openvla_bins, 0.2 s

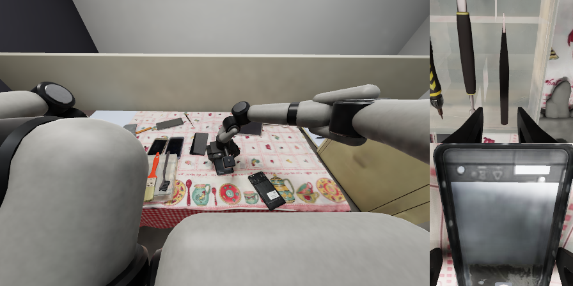R 34 74 631, 1 71 70, -98 15 -14, 89. L -355 72 498, 1 71 70, -100 7 -6, 27. Base. Camera 508, 0 -71 -70

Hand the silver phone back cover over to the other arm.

129 128 128 128 128 128 247 128 128 128 128 128 128 90 128 128 128
